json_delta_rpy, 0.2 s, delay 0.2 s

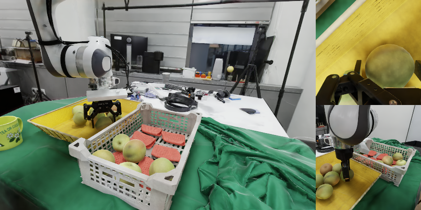R 540 143 39, 0 1 -100, -79 61 0, 83. Camera 93 -297 357, 86 38 -34, 42 -91 5

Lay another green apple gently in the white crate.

{"arm": {"position": {"x": -0.1, "y": 0.3, "z": 0.4}, "grip": 0.36}}
